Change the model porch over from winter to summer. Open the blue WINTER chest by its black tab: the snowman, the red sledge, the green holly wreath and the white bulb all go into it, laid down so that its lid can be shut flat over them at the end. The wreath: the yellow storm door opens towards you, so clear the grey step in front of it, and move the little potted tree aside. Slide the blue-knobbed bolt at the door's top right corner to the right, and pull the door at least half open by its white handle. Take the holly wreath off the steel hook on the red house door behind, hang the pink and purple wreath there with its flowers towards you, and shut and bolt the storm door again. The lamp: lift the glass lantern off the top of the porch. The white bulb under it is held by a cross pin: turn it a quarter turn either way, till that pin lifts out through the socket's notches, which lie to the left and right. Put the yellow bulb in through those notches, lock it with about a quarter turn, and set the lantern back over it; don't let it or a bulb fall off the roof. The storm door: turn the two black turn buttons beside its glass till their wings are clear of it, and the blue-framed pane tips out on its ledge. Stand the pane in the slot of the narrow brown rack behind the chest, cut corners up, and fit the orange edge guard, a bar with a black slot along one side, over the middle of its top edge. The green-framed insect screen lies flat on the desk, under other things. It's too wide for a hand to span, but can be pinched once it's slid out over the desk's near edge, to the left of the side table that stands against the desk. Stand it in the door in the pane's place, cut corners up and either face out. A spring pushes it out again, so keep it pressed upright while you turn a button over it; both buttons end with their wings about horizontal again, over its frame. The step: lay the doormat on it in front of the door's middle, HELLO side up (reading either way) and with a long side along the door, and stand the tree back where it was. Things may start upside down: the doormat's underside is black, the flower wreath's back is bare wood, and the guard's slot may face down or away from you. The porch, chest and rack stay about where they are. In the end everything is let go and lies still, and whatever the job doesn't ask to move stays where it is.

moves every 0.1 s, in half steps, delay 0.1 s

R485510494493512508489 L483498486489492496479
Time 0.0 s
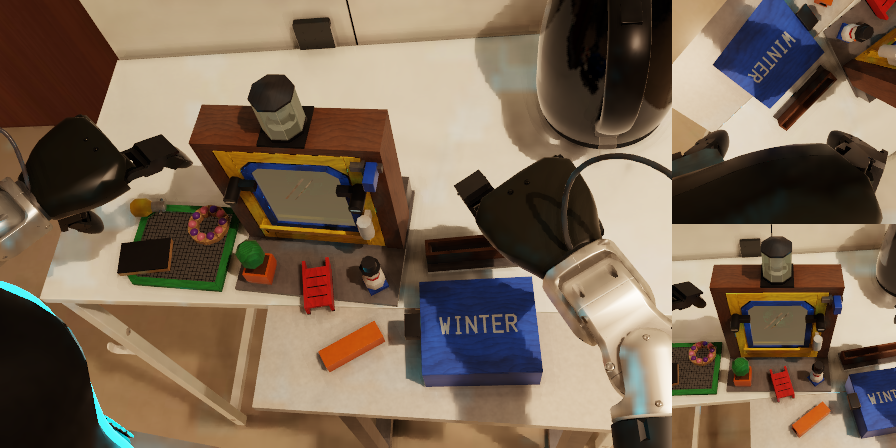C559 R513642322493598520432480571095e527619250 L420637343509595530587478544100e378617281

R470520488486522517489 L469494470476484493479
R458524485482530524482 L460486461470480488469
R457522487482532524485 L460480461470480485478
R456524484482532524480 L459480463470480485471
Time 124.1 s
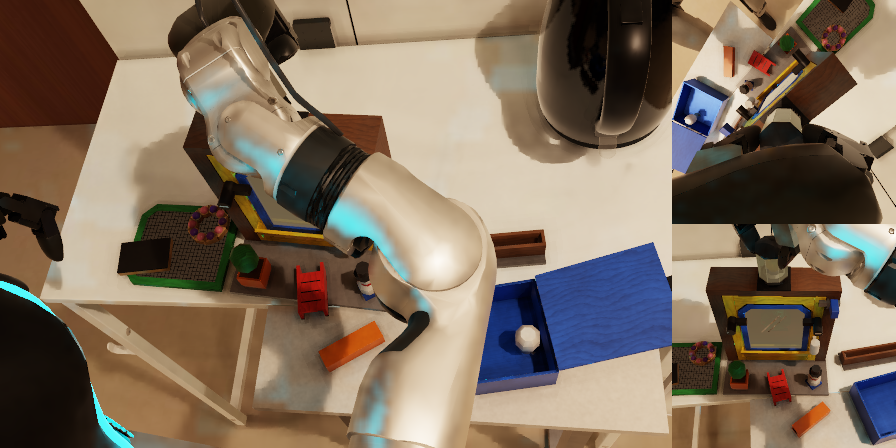C559 R458613348501600497442503581039e496593297 L396632322527594478560502580032e375581271

R506504506503504502490
R504496505503504502490
R502500504
R502506504
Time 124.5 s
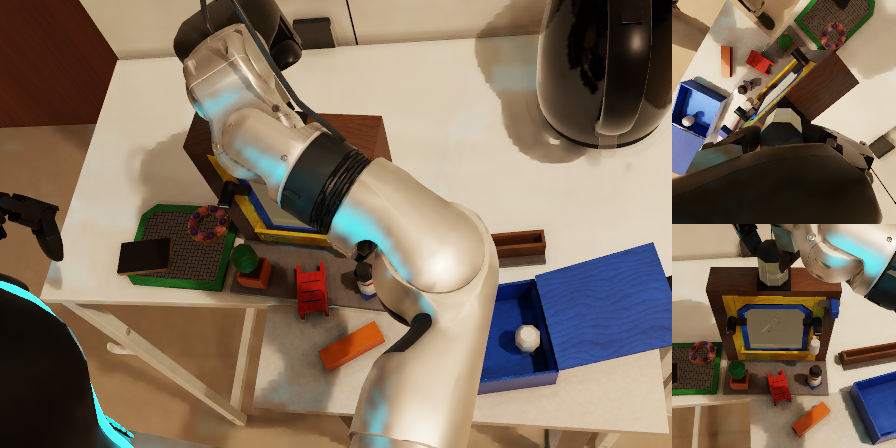C559 R458614348501600498443502582039e496594297 L396632322527594478560502580032e375581271

R502506504
R501504503
R501504503
R501504503
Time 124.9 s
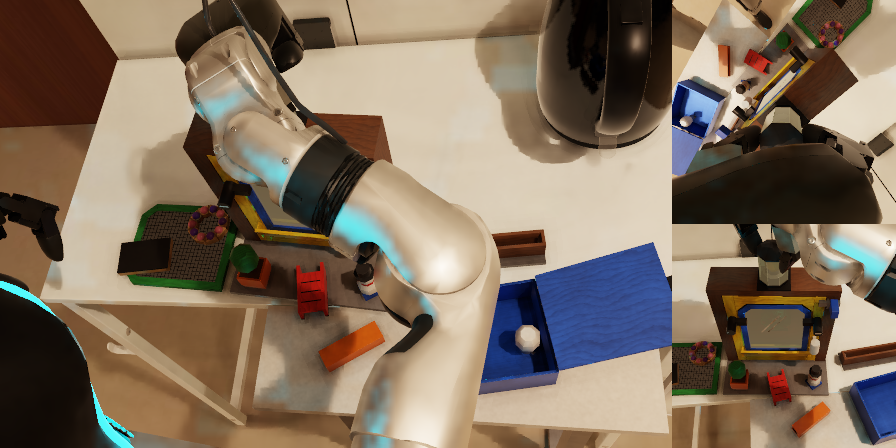C559 R458614348501600499443501582039e496595297 L396632322527594478560502580032e375581271

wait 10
R502502501500502500525
R502502501500502500525
R502502501500502500521
R500490504503502502513
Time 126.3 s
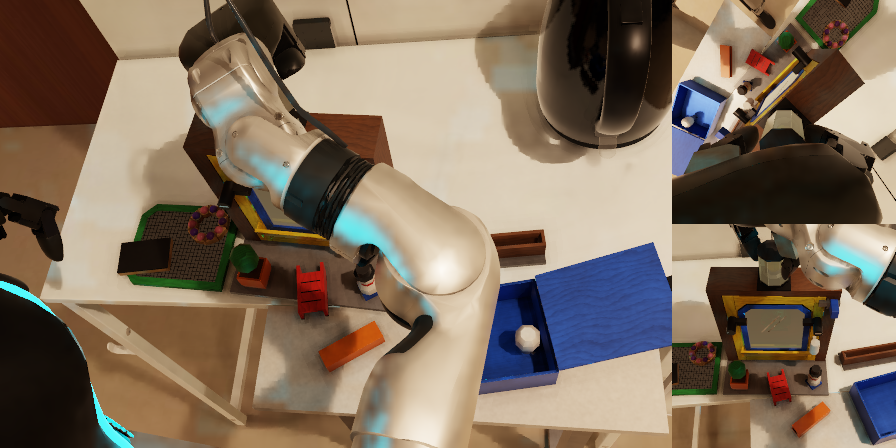C559 R458617348502600497443504582048e496596297 L396632322527594478560502580032e375581271

R500486507505502503510
R501486505505502503508
R501488505505500503506
R501492503504500500505
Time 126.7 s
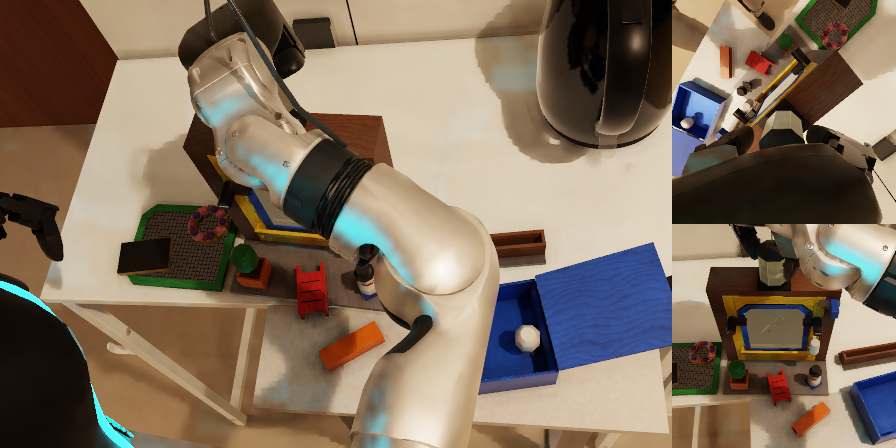C559 R458616348501600498443502582053e496596297 L396632322527594478560502580032e375581271

R501494503503500499505
R500498500500500500505
R500500500500500500505
R500502500500500500505
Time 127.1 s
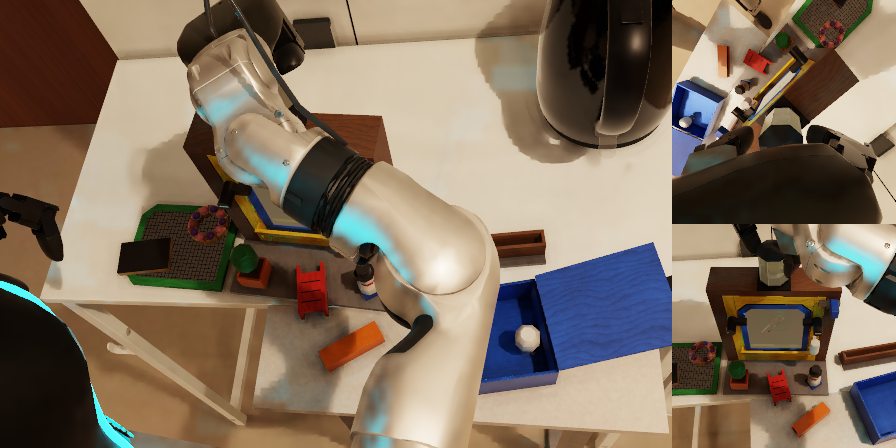C559 R458615349501600499443501582053e496594297 L396632322527594478560502580032e375581271

R500502500500500500505
R500500500500500500505
R503474499
R504446498
R524442482496500507492
R547456467493500512492
R553464459495498513500
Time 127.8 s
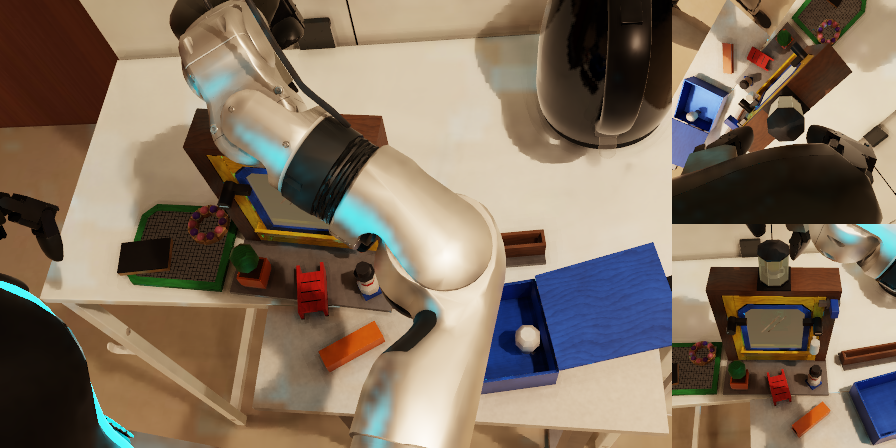C559 R464606347498600499445500584052e500591295 L396632322527594478560502580032e375581271

R547474451496496514487
R549482447496496514488
R551488444496496514491
R530490460497496510500
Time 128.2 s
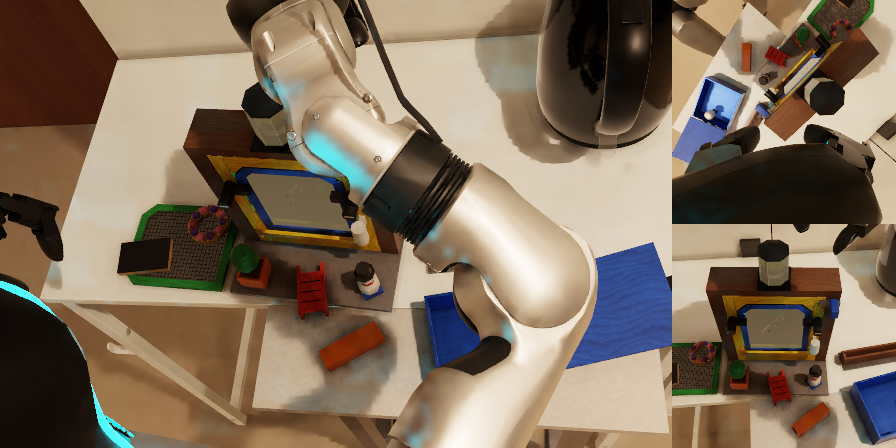C559 R475602339491600498446496584041e511592289 L396632322527594478560502580032e375581271

R528506459498498508485
R536522454499502506486
R551528444499504506490
R526516459
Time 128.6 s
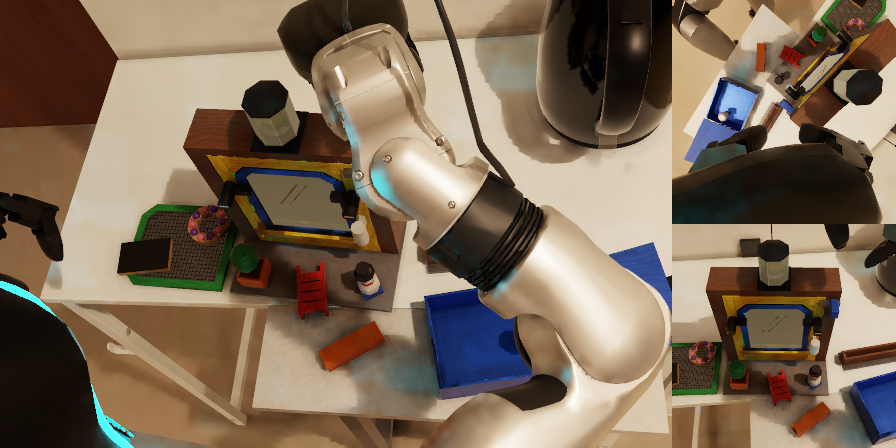C559 R483605331487599497448496586028e520595282 L396632322527594478560502580032e375581271

R520526465501500505487
R523544467501504505488
R535558460501508505492
R519536472503504506500
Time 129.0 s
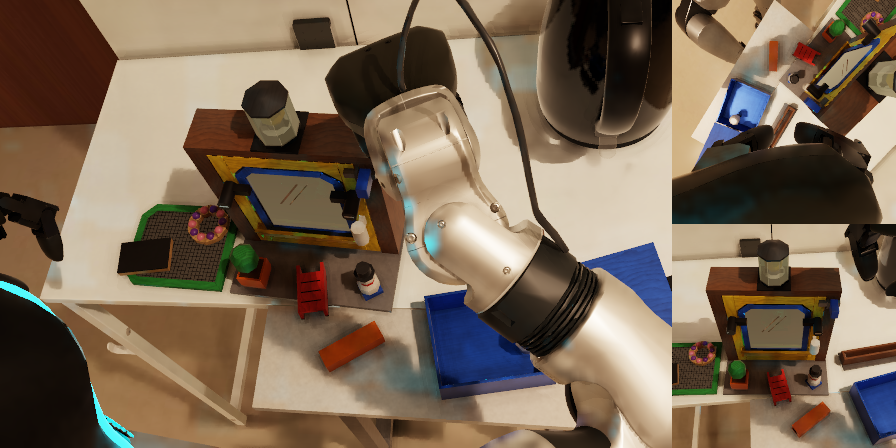C559 R489613325485599498451495587018e525600274 L396632322527594478560502580032e375581271

R517536475504504505492
R521548475503508506492
R530564469501510505494
R519542479504506505500
